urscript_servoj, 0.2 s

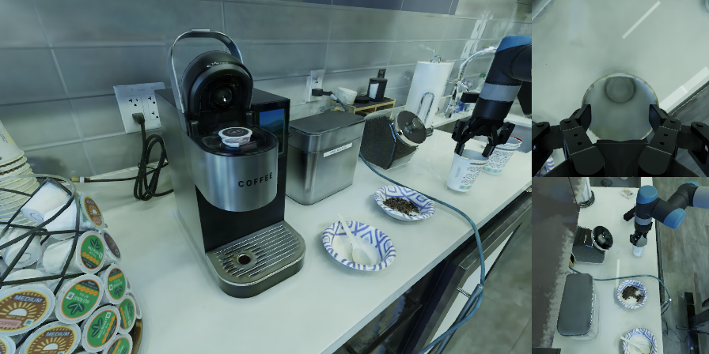R joints -215 -66 89 -112 -90 7, 593 -257 130, 0 0 -100, -67 -74 0, 65. Camera 332 640 435, 73 -47 -49, -54 -84 1
servoj([-3.7585, -1.1545, 1.5449, -1.9531, -1.5711, 0.1135])
rq_move(60)

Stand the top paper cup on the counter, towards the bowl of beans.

servoj([-3.7572, -1.1624, 1.5501, -1.9553, -1.5703, 0.1152])
rq_move(59)
